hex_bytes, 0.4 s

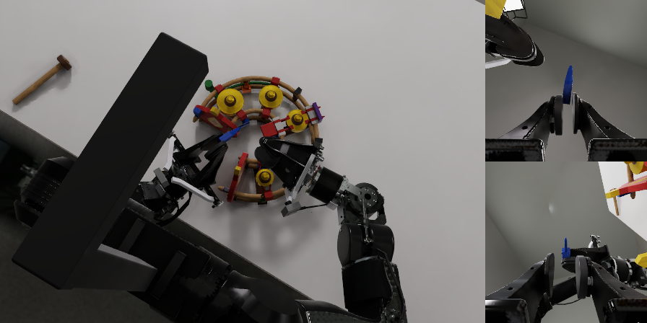R 36 987 237, -89 -11 45, -25 93 -27, 26. L -41 971 242, 61 -63 48, -56 8 83, 11. Camera 1193, 0 98 21, 100 0 0

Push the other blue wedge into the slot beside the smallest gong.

82C8049B9815687802B04800800800800800800FFF
